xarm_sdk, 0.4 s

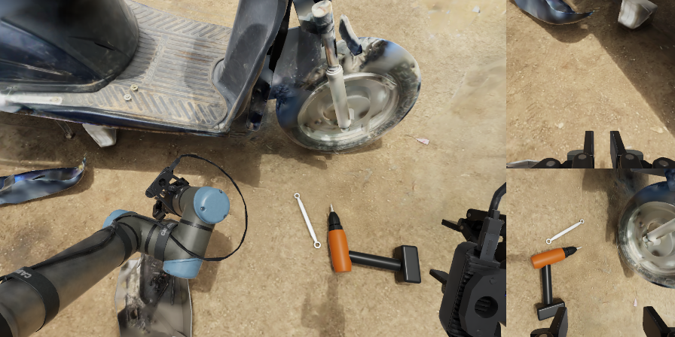R 378 -354 587, 49 1 -87, 86 -16 48, 69. L 575 190 190, 31 62 -72, 87 -48 -4, 17. Camera 304 -87 1008, 41 1 -91, 3 -100 0
right.set_servo_cartesian([378.1, -353.7, 587.1, 151.2, -4.7, 82.3])
right.set_gripper_position(665)
left.set_servo_cartesian([575.1, 189.7, 190.0, -176.8, -43.7, 58.8])
left.set_gripper_position(163)

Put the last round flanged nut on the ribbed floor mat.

right.set_servo_cartesian([378.1, -353.8, 587.3, 151.2, -4.7, 82.2])
right.set_gripper_position(662)
left.set_servo_cartesian([473.9, 189.8, 118.3, -178.7, -46.4, 71.1])
left.set_gripper_position(168)
